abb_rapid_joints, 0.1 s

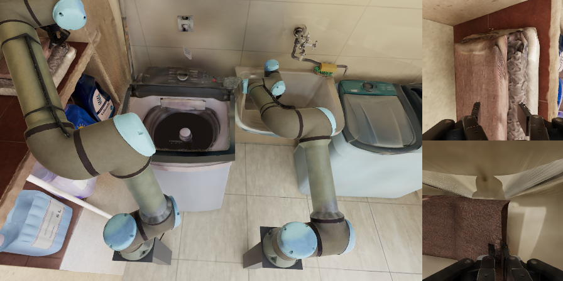R joints -81 -156 -46 -70 78 10, 862 -363 -70, 0 -21 -98, 0 98 -21, 9. L joints -62 -101 -58 -91 122 216, 545 603 553, 1 60 -80, -3 -80 -60, 50. Camera -138 5 1059, 53 0 -85, 4 -100 2
T_ROB_R: MoveAbsJ [-80.8,-156.3,-46.4,-69.6,77.8,9.7], vmax, fine, tool0;
T_ROB_R: g_MoveTo 9.5;
T_ROB_L: MoveAbsJ [-62.2,-101.4,-57.5,-90.8,122.3,216.4], vmax, fine, tool0;
T_ROB_L: g_MoveTo 50.3;

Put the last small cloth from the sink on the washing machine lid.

T_ROB_R: MoveAbsJ [-78.7,-148.6,-45.6,-75.4,76.5,12.0], vmax, fine, tool0;
T_ROB_R: g_MoveTo 0.0;
